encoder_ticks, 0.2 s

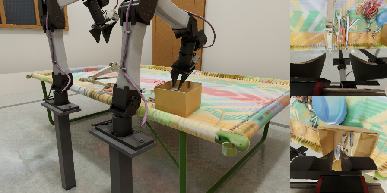R joints 0 99 79 -55 -19 -12, 339 -185 107, 24 33 -92, 28 -93 -26, 23. L joints 11 86 110 -88 6 10, 273 271 300, 46 -2 -89, -2 -100 1, 87. Camera -369 -711 283, 68 69 -25, 71 -70 0
2042,3178,2948,1418,1832,1908,23,2168,3021,3302,1048,2116,2167,87

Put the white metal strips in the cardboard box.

2034,3167,2852,1511,1837,1930,0,2168,3021,3302,1048,2116,2167,87
